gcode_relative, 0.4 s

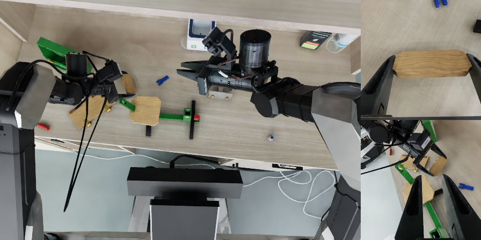R 415 -3 266, 30 89 -35, 82 -42 -39, 21. L 461 180 34, 31 -73 -61, -92 -38 -2, 75. Camera 152 -2 830, 23 0 -97, 2 -100 0

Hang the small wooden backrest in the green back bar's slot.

T1 G91 G1 X0.0 Y0.0 Z0.0 A0.0 B0.0 C0.0 S21.8
T2 G91 G1 X0.2 Y0.0 Z2.3 A0.0 B0.0 C0.0 S34.3
